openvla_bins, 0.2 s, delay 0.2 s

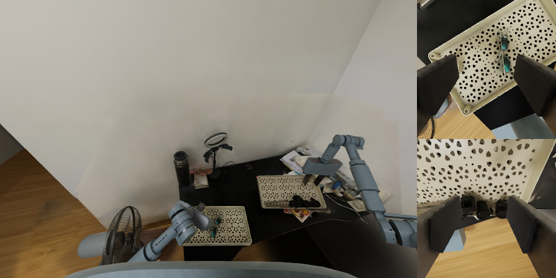R 601 256 798, 1 82 57, 99 5 -9, 56. L -31 394 684, 23 53 82, 85 30 -43, 66. Base. Camera 875, -1 -82 -57

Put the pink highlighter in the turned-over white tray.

128 128 128 128 128 128 159 128 128 128 128 128 128 191 129 128 132
